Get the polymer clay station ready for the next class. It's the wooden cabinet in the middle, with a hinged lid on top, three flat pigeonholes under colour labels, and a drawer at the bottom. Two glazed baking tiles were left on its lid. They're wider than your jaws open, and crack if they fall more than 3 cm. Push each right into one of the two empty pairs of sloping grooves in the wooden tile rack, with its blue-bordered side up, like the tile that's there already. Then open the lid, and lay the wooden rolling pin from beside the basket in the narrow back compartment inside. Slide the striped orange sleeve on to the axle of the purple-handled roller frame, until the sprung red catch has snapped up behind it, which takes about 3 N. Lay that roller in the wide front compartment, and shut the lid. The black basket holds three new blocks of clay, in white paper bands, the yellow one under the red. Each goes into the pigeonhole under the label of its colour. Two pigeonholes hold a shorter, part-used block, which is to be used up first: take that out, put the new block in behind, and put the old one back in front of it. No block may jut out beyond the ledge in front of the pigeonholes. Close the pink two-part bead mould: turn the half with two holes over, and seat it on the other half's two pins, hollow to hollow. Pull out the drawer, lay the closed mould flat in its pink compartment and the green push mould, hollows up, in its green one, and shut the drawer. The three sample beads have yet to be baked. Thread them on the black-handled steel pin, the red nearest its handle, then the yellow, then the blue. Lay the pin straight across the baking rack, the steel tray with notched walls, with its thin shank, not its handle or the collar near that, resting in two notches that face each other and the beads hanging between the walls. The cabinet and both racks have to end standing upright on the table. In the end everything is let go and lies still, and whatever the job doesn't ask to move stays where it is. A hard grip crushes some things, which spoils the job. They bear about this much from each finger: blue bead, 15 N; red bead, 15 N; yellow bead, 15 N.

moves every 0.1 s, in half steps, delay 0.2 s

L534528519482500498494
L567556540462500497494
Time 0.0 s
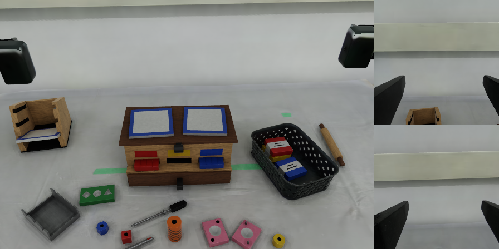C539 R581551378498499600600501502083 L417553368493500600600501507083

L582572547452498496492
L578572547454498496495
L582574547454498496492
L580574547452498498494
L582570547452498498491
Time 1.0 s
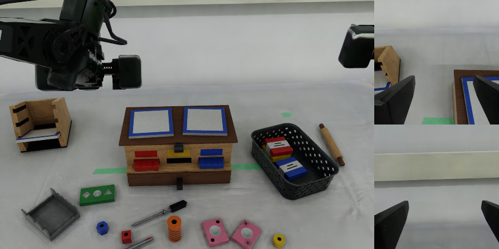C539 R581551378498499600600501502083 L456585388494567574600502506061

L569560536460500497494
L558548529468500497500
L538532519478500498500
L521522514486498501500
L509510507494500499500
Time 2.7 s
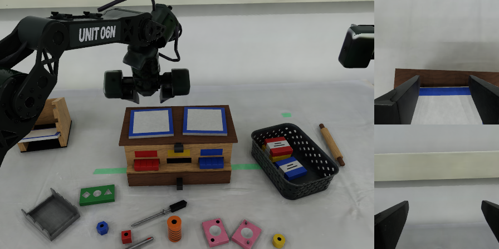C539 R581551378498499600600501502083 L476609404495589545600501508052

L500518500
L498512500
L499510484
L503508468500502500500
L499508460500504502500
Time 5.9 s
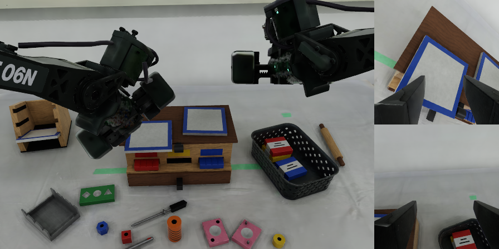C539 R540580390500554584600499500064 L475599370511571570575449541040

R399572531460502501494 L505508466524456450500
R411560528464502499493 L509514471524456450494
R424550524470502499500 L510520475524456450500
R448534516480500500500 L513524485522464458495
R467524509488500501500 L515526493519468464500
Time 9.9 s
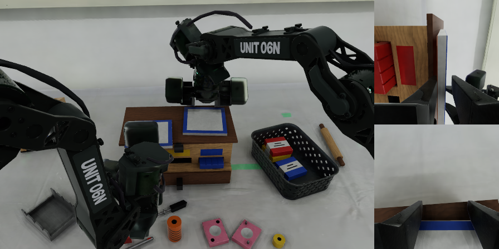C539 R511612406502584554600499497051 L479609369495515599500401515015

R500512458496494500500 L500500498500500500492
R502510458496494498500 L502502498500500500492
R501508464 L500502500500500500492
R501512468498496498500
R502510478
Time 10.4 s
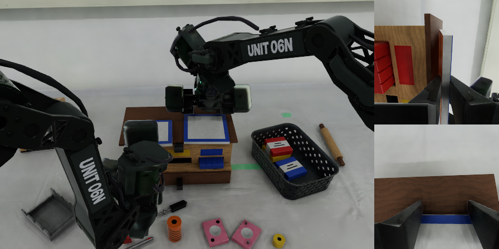C539 R511612397500584554600499501051 L479609369495514599500401515008

R501510486
R501512492
R501512492
R501510494
R501510494
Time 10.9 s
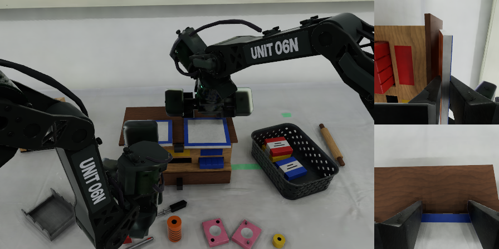C539 R511612394499584555600499503051 L479609369495514599500401514008

R501510494
R501512492
R501510494
R501510494
R499510494
R499510494
R501510494
R514482497492498497500 L486470501498500500492
R528452502488498497500 L474438502496500500492
R572458500486498499500 L431446510492496499492
R606476501486502499500 L394468517488494499492
R625498497482502500500 L376488521488494499492
R623504497482502500500 L378496522488496499492
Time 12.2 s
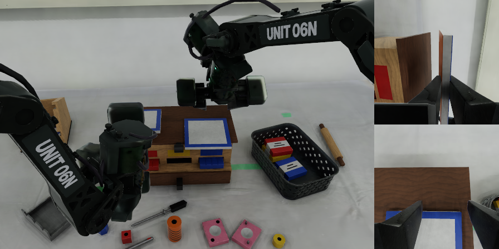C539 R520606393500588547600498504051 L469600370493519598500402519008

R623510495482502500495 L378504522486494501492
R623516495482502500495 L376510521486494501492
R621520494482502500500 L380516520488494499492
R621524494482502500500 L382522520488494499492
R617528496482502500500 L384528520486494501492
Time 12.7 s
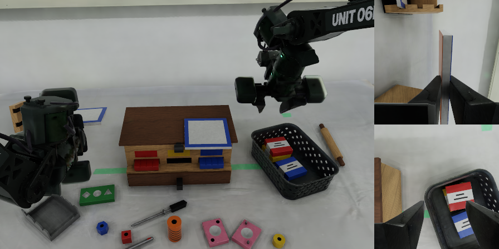C539 R552608392501595532600499501047 L438601376488531594497405531008

R617532496484502501500 L384532522486496501492
R615538496484500501500 L402536518490496499492
R613542496484500501500 L420536515492496499492
R597542496486502499500 L449526510
R580538499488502499500 L467516507
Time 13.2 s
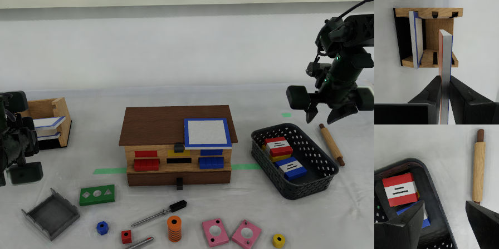C539 R581616391500598517600500500047 L411610380485542590493409541008

R550528500492500499500 L488506505
R530520501 L496500504
R510506501
R504504500
hold
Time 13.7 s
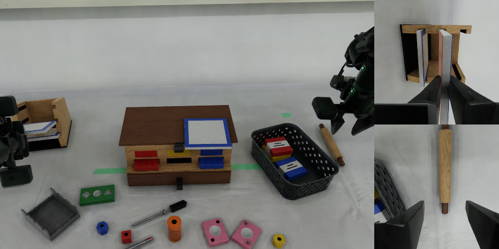C539 R596623391501599510600499499047 L406613381484543589493410542008

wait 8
R501536508 L500502504
R505572516500498500500 L499504510502498498492
R503578512 L497506516
R503560508 L496508518
R501538506 L497506516
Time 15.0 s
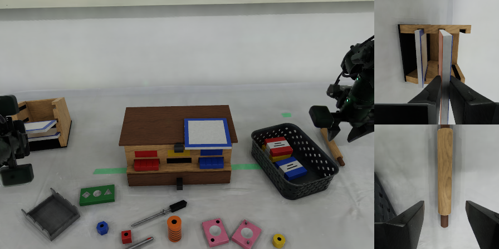C539 R597632393501599510600499500047 L406613383484542589493409541008

R500528502 L499504516
R500518500 L497504510
R500512500 L497502506
R500506500500500500463
R500502500500500500463
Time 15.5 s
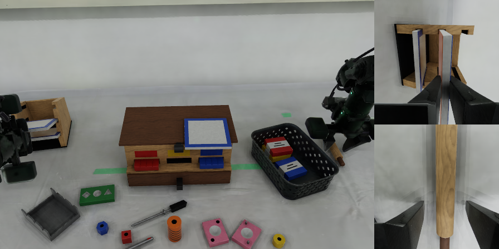C539 R597641394501600510600499500047 L405615386484542589492409541008

R500502498500500500475
R500502498500500500491
R498500498500500500491
R498500498500500500491
hold
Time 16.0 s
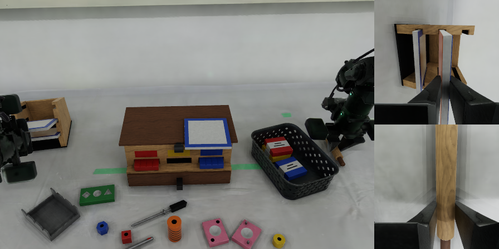C539 R597641394501599510600499500019 L405615386484542589492409541008

hold
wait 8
L499506516
L495514530
L493516536
L493518536
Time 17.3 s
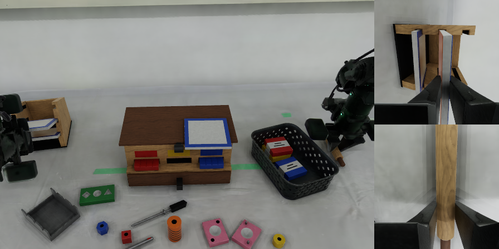C539 R597641394501599510600499500019 L405616388484542589492409541008

L495516536
L495516536
L493516530
L496512524
L499508516
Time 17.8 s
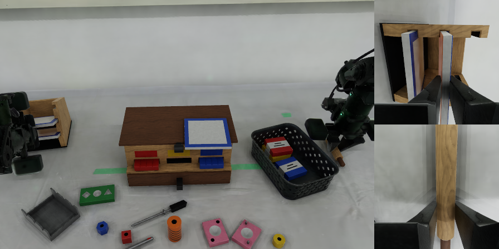C539 R597641394501599510600499500019 L403620397484542589492409541008

L499506512
L499504506
hold
hold
hold
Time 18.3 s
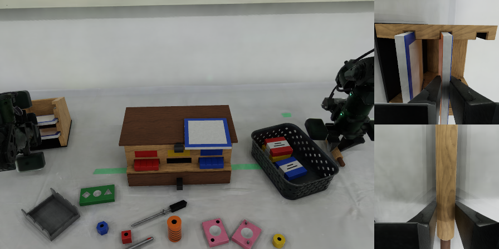C539 R597641394501599510600499500019 L403621400483541590492409540008

hold
hold
hold
L500502498498500500514
L498502498498500500514
L500502500498500500512
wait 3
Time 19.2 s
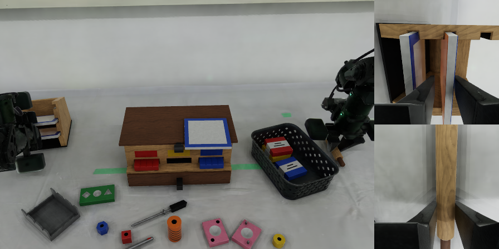C539 R597641394501599510600499500019 L403622400484543589492410542021

hold
L509484467
L516470435
L552464434500502500500
L585458451502504500500
L610462457502506500500
L614468456500504500500
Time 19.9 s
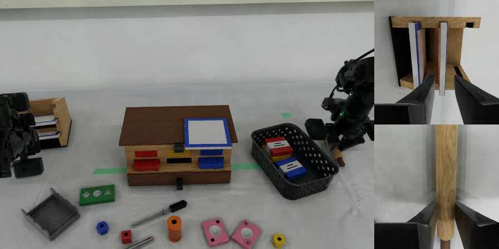C539 R597641394501599510600499500019 L410615390484542589493409541021

L616472456500504498500
L618476454500506498500
L618480454
L620480454500504500500
L620484454502506500500
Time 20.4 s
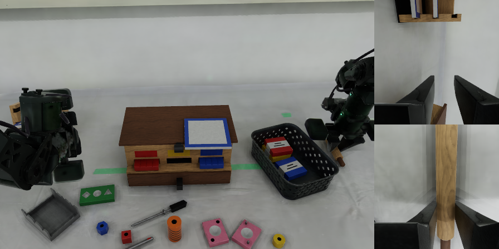C539 R597641394501599510600499500019 L439607379489541591495409540021

L620488454500506500500
L622490458500506498505
L622492460500504500505
L624496465502504500500
L625500467500506500500
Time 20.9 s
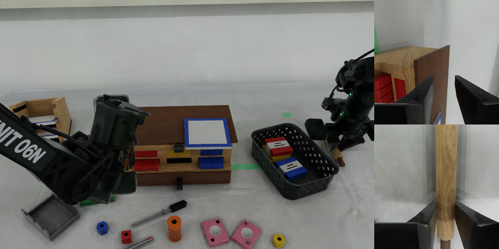C539 R597641394501599510600499500019 L469603369493540592497408540024

L625506475500506500500
L624510479
L609514487500504500500
L591516498500504500500
L560516503
